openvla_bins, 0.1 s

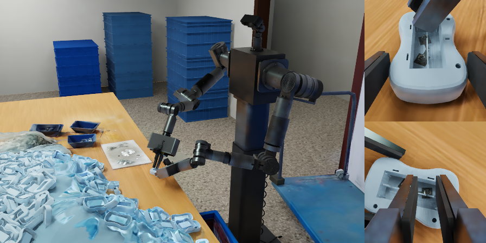R -131 222 1808, -31 93 -18, -84 -18 51, 12. L -104 250 1785, -59 26 77, 73 -24 64, 51. Camera 867, 0 -94 -34

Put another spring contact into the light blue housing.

128 128 128 128 128 128 59 128 128 128 128 128 128 115
